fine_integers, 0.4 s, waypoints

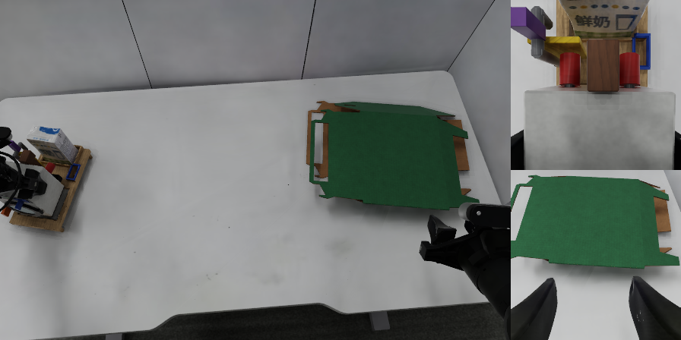R 197 -322 264, 77 -5 -63, -7 -100 0, 49. L 371 435 123, 27 -6 -96, -22 -98 0, 84. Camera 12 -15 845, 45 -2 -89, -5 -100 0
19685,-32206,26369,28154,-971,13306,4911,37134,43522,12334,30639,-3356,4259,8395

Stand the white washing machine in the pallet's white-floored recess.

19659,-32217,26386,28147,-979,13313,5032,37338,43356,11336,30709,-3278,4304,4301
